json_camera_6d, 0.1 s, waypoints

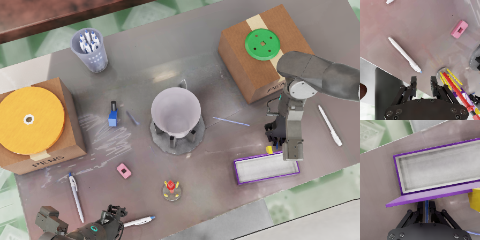R 264 60 1059, 0 59 81, -100 0 0, 12. L -139 234 925, 25 1 97, 24 -97 -5, 25. Camera 1045, 0 -28 -96
{"right": {"position": [0.264, 0.060, 1.059], "rotation": [-0.003, 0.805, -0.593, -1.000, -0.001, 0.004], "gripper": 0.012}, "left": {"position": [-0.139, 0.234, 0.925], "rotation": [-0.937, -0.247, 0.246, 0.242, -0.969, -0.050], "gripper": 0.025}}

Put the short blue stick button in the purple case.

{"right": {"position": [0.263, 0.060, 1.058], "rotation": [-0.011, 0.806, -0.592, -1.000, -0.009, 0.007], "gripper": 0.012}, "left": {"position": [-0.147, 0.238, 0.933], "rotation": [-0.961, -0.071, 0.266, 0.083, -0.996, 0.033], "gripper": 0.026}}
